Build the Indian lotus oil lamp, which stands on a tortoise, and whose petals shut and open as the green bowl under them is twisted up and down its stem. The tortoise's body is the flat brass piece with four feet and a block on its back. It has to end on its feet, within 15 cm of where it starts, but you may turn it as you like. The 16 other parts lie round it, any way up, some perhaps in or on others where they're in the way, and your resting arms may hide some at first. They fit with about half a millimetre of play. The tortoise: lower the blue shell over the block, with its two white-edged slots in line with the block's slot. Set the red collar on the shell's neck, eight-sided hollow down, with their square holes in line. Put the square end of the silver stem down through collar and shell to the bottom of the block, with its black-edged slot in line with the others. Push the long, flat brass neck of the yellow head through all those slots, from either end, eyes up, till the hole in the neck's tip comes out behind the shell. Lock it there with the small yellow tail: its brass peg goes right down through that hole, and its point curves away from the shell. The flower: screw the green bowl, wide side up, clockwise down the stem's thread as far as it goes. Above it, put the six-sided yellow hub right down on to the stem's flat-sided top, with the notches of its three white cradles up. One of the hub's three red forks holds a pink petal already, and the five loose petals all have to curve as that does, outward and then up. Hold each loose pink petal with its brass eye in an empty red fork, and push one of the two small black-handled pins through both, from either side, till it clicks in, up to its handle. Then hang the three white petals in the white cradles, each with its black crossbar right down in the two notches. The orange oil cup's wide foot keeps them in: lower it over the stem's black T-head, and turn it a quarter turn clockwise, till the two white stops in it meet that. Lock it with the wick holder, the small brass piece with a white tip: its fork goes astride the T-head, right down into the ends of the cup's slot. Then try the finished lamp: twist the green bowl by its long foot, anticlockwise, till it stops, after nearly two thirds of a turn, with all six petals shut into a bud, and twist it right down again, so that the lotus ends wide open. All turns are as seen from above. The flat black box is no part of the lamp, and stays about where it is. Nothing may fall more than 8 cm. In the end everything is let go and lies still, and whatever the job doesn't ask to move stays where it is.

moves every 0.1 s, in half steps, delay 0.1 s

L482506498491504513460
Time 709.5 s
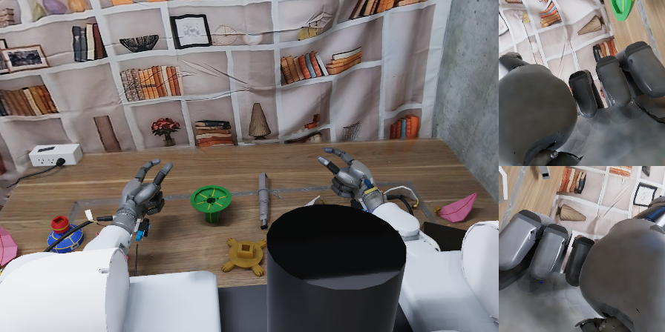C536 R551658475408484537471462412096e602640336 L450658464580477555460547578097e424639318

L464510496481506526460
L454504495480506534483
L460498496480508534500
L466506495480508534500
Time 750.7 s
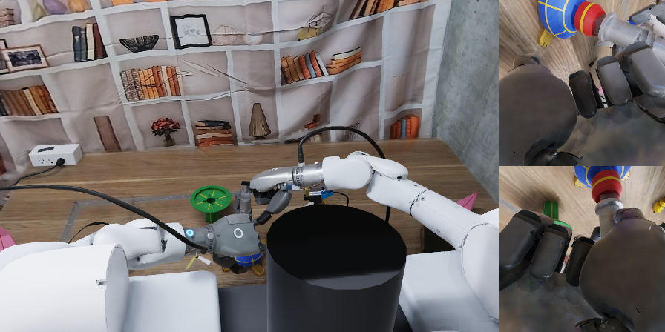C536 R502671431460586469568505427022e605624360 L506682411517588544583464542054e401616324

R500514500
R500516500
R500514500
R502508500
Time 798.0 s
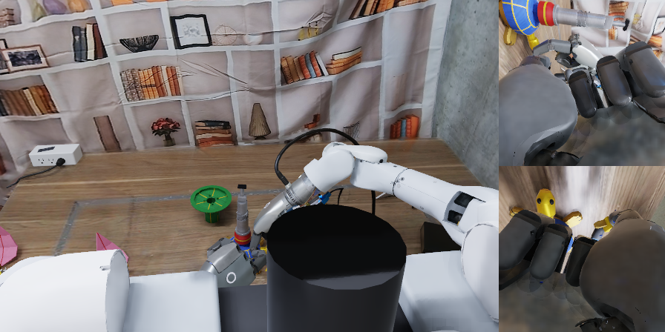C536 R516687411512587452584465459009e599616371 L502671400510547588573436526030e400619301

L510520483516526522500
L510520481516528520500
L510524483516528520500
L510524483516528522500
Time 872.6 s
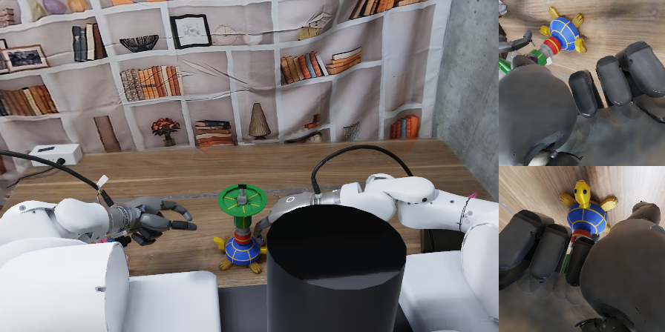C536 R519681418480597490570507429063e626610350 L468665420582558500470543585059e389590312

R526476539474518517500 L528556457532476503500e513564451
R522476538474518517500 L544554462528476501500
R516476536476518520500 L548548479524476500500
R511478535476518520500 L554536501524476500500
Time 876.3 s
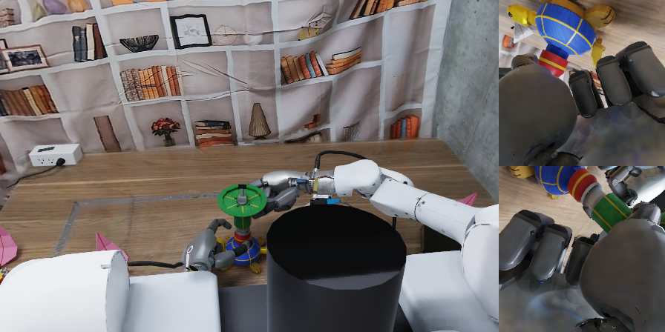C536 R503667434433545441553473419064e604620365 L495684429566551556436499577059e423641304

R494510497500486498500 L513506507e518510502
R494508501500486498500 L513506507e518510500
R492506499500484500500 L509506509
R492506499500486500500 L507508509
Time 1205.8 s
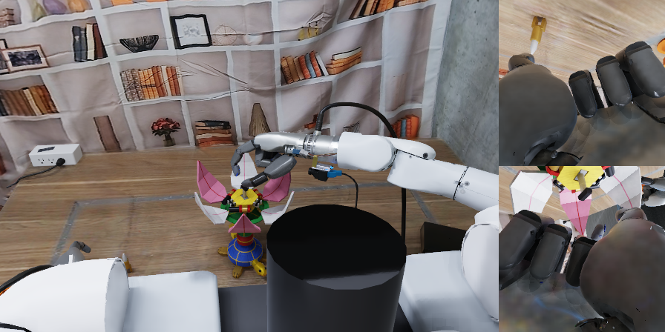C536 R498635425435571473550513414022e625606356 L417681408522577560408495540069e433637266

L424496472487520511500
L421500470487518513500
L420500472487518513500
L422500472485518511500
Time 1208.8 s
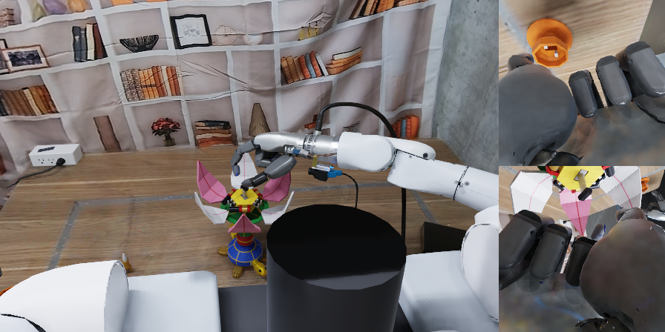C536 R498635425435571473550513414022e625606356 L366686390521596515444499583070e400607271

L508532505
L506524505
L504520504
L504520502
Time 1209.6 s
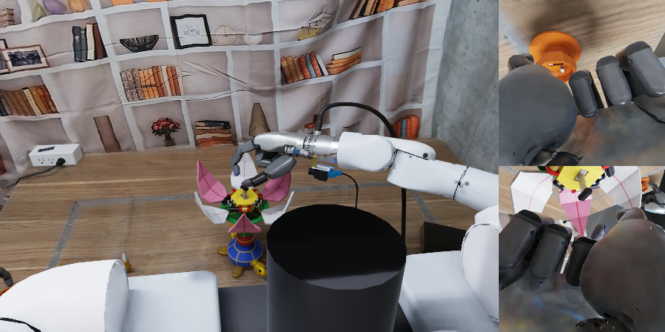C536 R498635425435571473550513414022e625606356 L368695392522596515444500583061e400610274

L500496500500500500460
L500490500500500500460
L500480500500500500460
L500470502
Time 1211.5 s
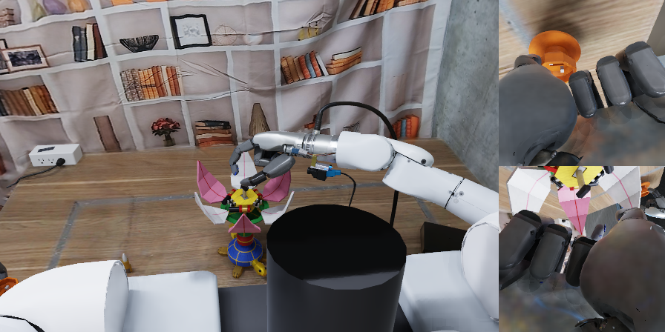C536 R498634425435571473550514415022e621616352 L368687392522596515444500583051e400608272

hold
hold
hold
hold
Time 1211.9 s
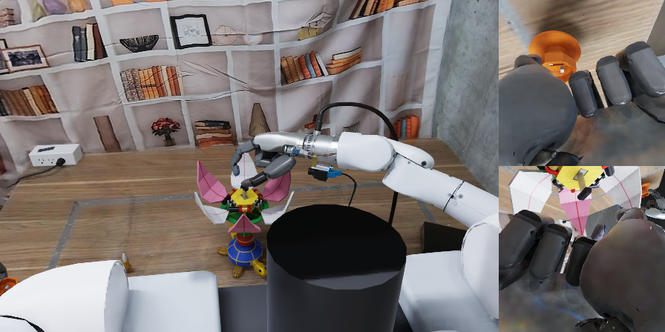C536 R498635425435571473550514415022e620617351 L368687392522596515444500583051e400608272

hold
hold
hold
R529474529504504502500 L527474529502502498490
R558446558506508503500 L555446556503506494490
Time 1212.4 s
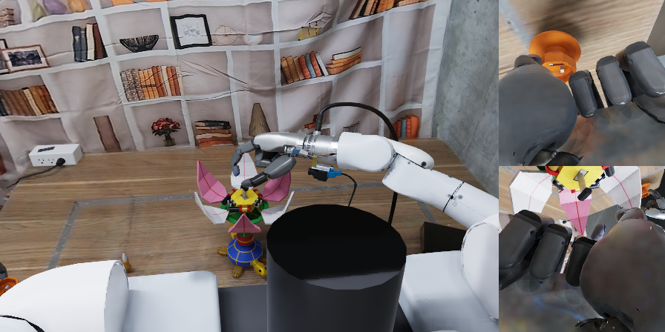C536 R499634426435571473550514414022e620617351 L369687392523596514443501582051e399608272

R566444567508510501500 L562442563505510494490
R555448556510508501500 L551454553506508497490
R548458543508506501500 L548468543504506496490
R533470531506504501500 L537482528502506498490
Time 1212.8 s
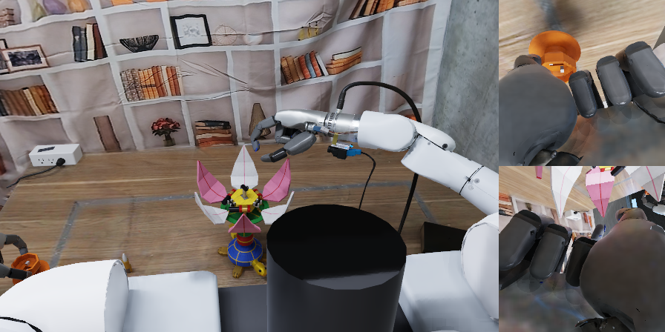C536 R510625437432571480545518413022e623613352 L379677402527595516447501585051e398607275

R537476530508506503500 L539476532502506498490
R549476533512510503500 L544470539502506496490
R560474540512514503500 L554462546504510496490
R545494517516516504500 L554462546502510496490
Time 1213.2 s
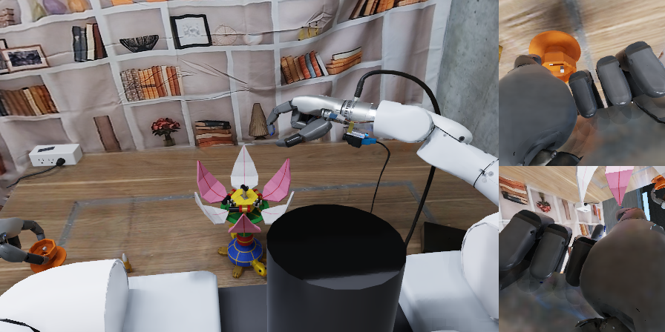C536 R519619444430571489540525412022e626610350 L387672409530594516450501587051e397607278

R533514495518518504500 L554464544502508496490e495508528
R521526474516514504500 L554462544504508496490e497510528
R502536460512512503500 L554462542504508496490
R485546450510508503500 L550464539502508498490
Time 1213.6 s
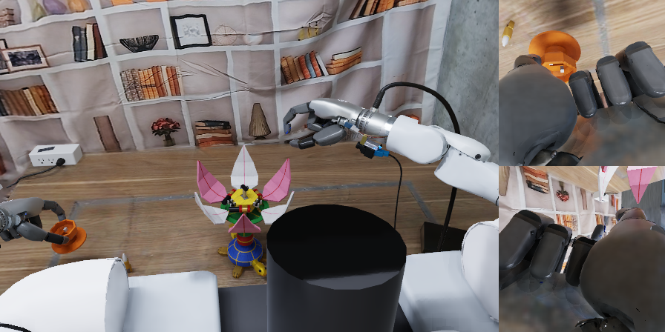C536 R526622444428569506527537411022e631609341 L398665417534593516455501589051e396608283

R474554439508506503500 L551464537502508498490
R482540456504504500500 L537474528502506498490
R490518475 L540474526502508498490
R497500494 L549470531502508498490
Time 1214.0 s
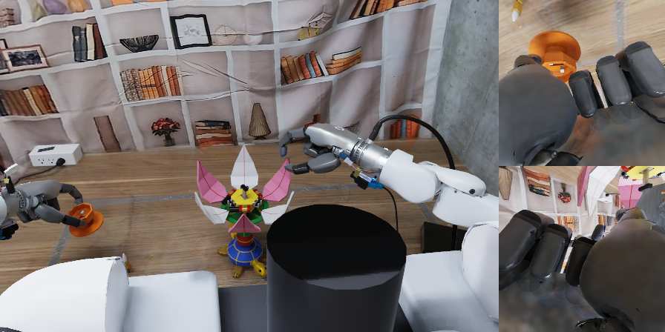C536 R523631435428568513523541412022e633611333 L406659423537592516459500591051e395607289

R498496498 L557462536504510498490
R498496498e496510496 L559460534504510498490
Re496510496 L557460532502510498490e500506536
L559460532502510498490e502510538
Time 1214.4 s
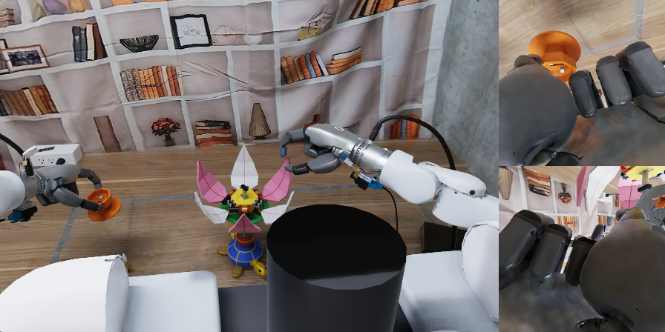C536 R523630435428568513523541412022e633611332 L417652429539591515464500593051e394605295

L559456534504510498490
L559456532504510498490
L559458530502510500490
L560458526502512500490
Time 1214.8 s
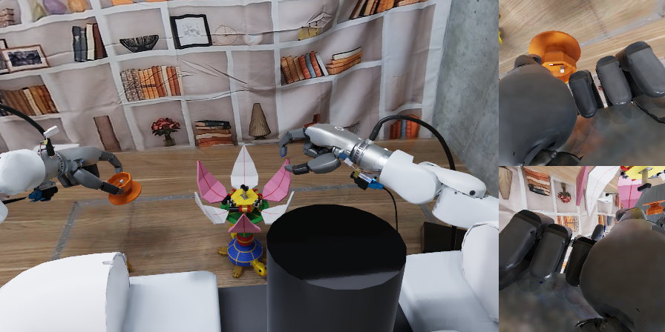C536 R523630435428568513523541412022e633612332 L429645435542590514470499596051e393606302

L562458524504512500490e508514543
L562458524504510500490e510520543
L542470518502506498490
L543470516504508500490
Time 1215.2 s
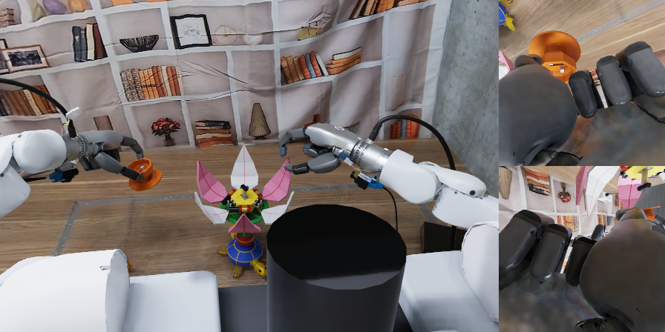C536 R523630435428568513523541412022e633612332 L440638439543590512477498597051e394608310

L551468517502510500490
L562462518502512500490
L565458517504512502490
L567460513504514502490
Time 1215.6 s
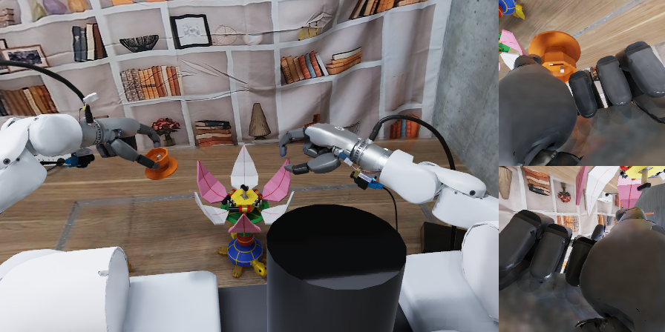C536 R523630435428568513523541412022e633612332 L450632442544589509484498599051e395608317

L569462511502514502490
L541476508502508502490
L544474504502508502490
L556476502502510504490
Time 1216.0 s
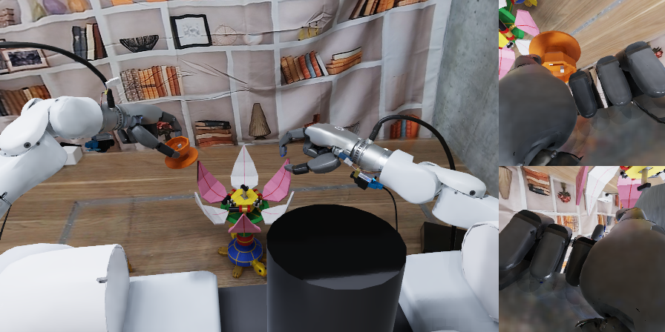C536 R523630435428568513523541412022e633612332 L461626443543590507491497600051e397608324

L572468501502516504490
L544478500502510502490
L542482498502510504490
L557486492501512506490
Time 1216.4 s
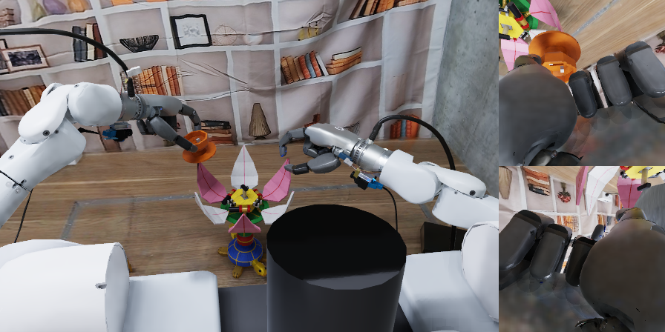C536 R523630435428568513523541412022e633612332 L472622443542591503499497600051e400608331

L576480488501516506490
L547486493502510504490
L544496486501510506490
L553506477499514512490
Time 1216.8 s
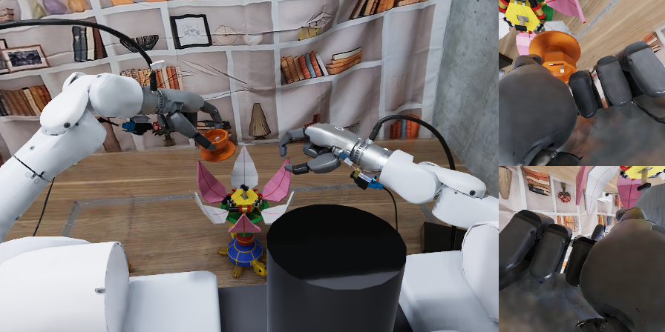C536 R523630435428568513523541412022e633612332 L483620441539592500507497600051e403608337

L569508469499518512490
L559516472499516510490
L545526472499512510490
L532530477499510510490
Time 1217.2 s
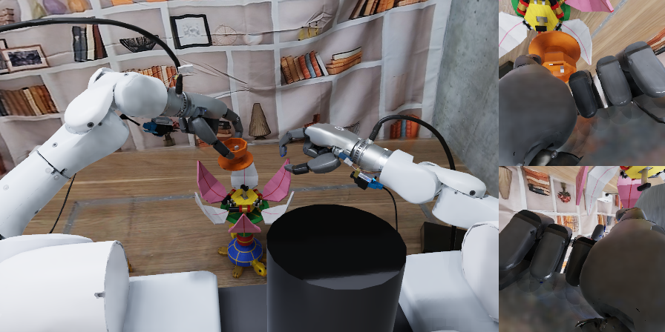C536 R523630435428568513523541412022e633612332 L494622435532595496517499599051e405609342

L522520484499506506490
L511520491
L505522494500502502490
L503526494
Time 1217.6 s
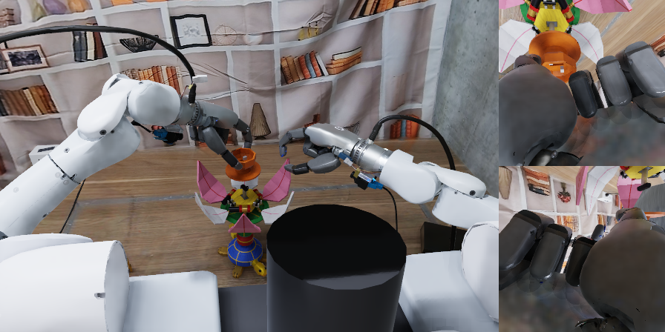C536 R523630435428568513523541412022e633612332 L498626432528596494521500598051e406609343

L500522498500502504490
L498516500
L500514500
L500514502
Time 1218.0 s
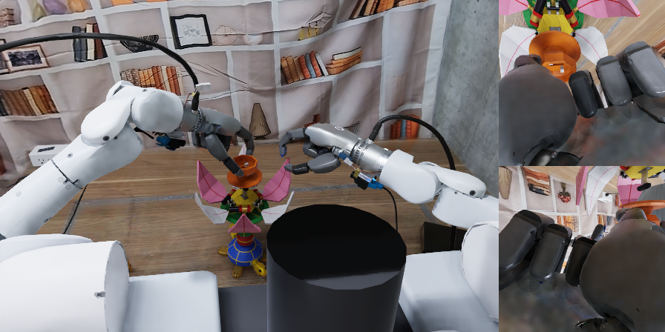C536 R523630435428568513523541412022e633612332 L498630431527596493522501598051e407610342

L500518500
L500518500
L500514500
L498508502
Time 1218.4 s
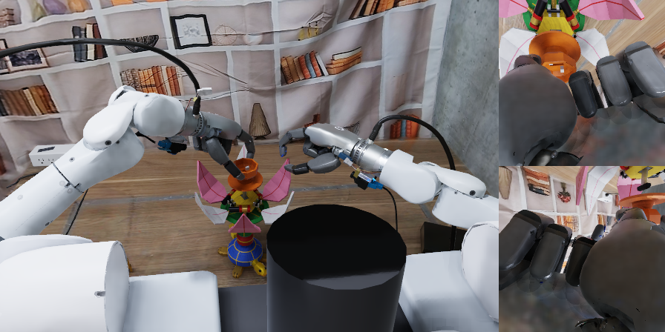C536 R523630435428568513523541412022e633612332 L499632431527596493522501598051e407611342

L498504504
L498502504
L498502502
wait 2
L498506500502502500490
L498512500
L496516500
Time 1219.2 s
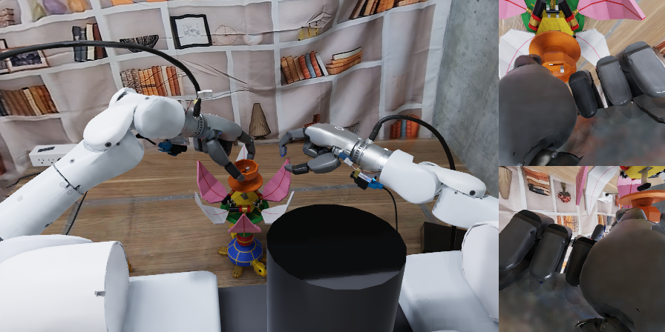C536 R523630435428568513523541412022e633612332 L499633431527596494523500597051e407611341

L496516502
L496510502
L498506500
hold
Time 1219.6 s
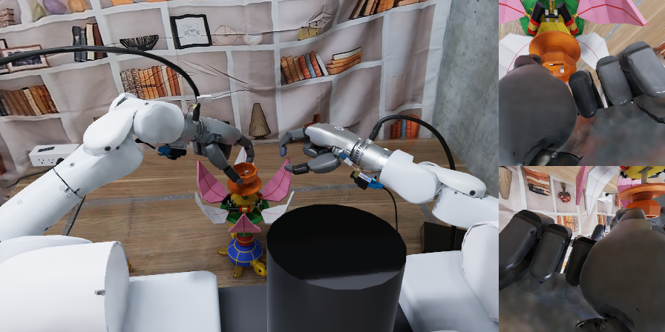C536 R523630435428568513523541412022e633612332 L498635432527596494523500597051e406612340

hold
L500504498500502500490
L500508498
L498510500
L498510500
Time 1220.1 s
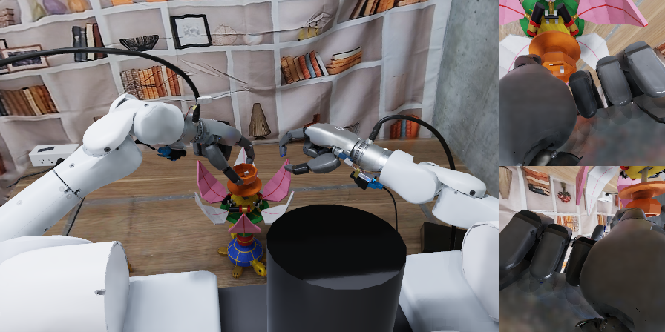C536 R523630435428568513523541412022e633612332 L498636432527596494524500597051e406612340

L500512500
L500514500
L500518500
L500518500
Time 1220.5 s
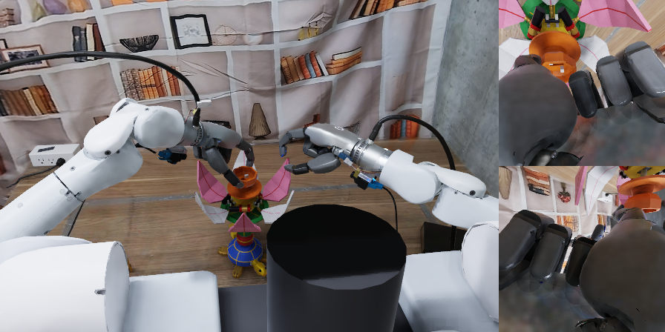C536 R523630435428568513523541412022e633612332 L498638432527596494524500597051e406613340

L498516498
L498516498
L498516500
L500518500
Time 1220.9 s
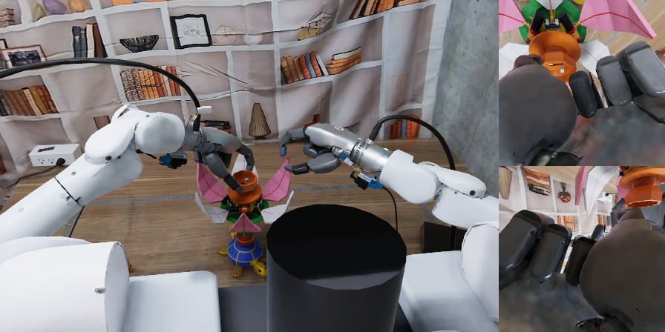C536 R523630435428568513523541412022e633612332 L498641432527596494524500597051e406614339

L500516500
L500516500
L500510500
L500506498
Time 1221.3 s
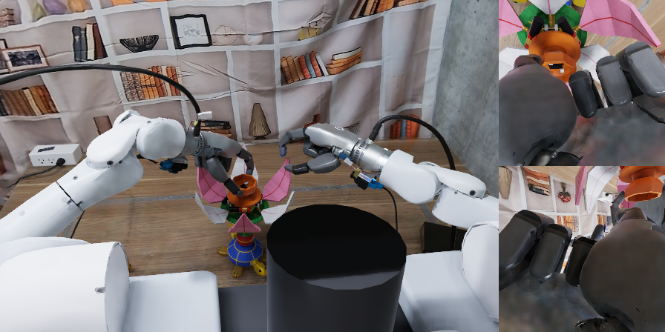C536 R523630435428568513523541412022e633612332 L498643432527596494524500597051e407614338

L500504498
L500500500
hold
hold
hold
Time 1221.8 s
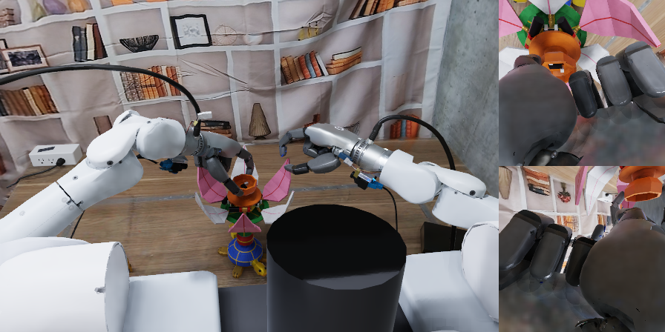C536 R523630435428568513523541412022e633612332 L498643432527596494524500597051e407614338

hold
L502498500500512500490
L504496500500524500490
L504496504500528500490
L503496506500528500490
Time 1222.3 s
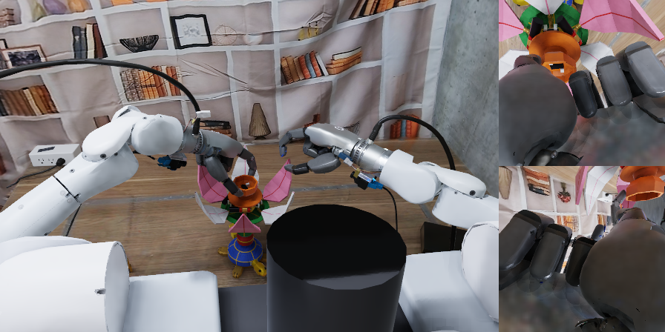C536 R523630435428568513523541412022e633612332 L499643431525596491534500594051e407613340

L501496508500528498490
L501496508500528498490
L501496508502528500490
L501496506502528500490
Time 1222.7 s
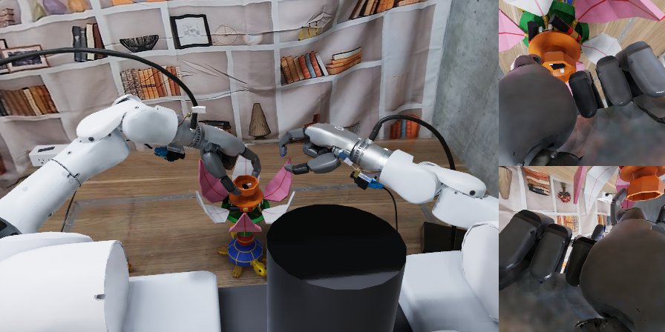C536 R523630435428568513523541412022e633612332 L499643432523596486553500585051e409610347

L501496508500528500490
L501496508500528500490
L503496508500526498490
L503496508500526498490
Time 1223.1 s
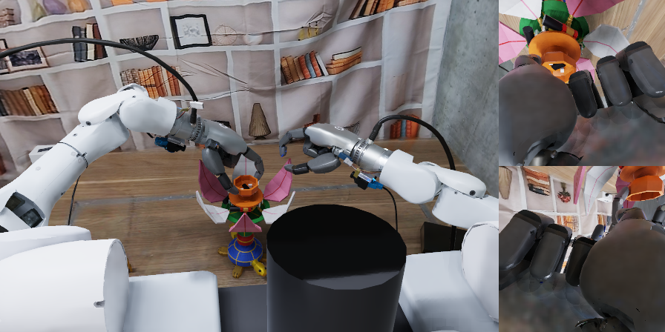C536 R523630435428568513523541412022e633612332 L499643432520596481570500572051e415606356

L503496508500528500490
L505496507500528500490
L501500508500528500490
L499502508500528500490
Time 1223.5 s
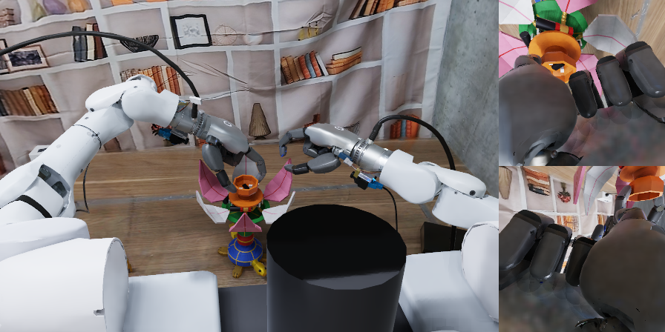C536 R523630435428568513523541412022e633612332 L499643433516596478583499556051e424600366

L499502506500516500490
L499500506
hold
hold
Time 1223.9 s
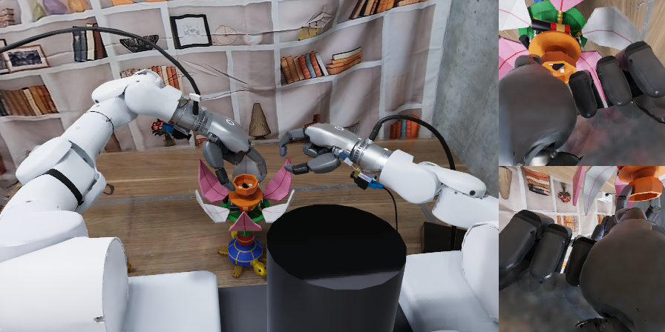C536 R523630435428568513523541412023e633612332 L499643433514596476588499547051e434594373

hold
hold
L498502500500500500525
L496502500500500500525
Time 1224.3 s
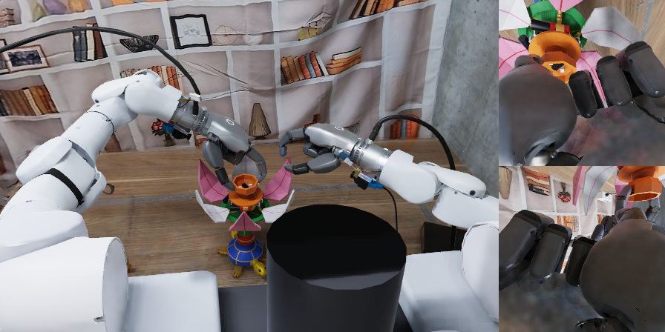C536 R523630435428568513523541412023e633612332 L499643434514596476588499547051e434593373

L494492503500500500522
L495480506
L499470508
L503466506
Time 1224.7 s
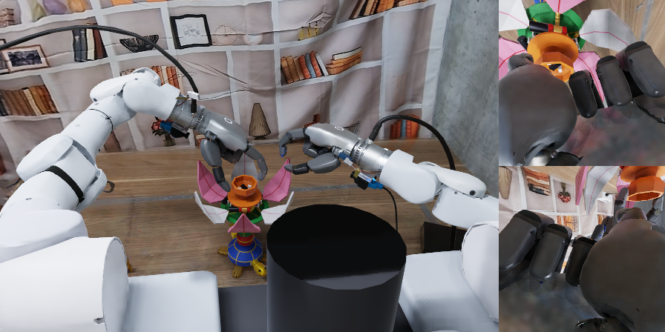C536 R523630435428568513523541412023e633612332 L498642434514596476588499547070e434592374

L499456510
L495446514
L495462512
L499484506
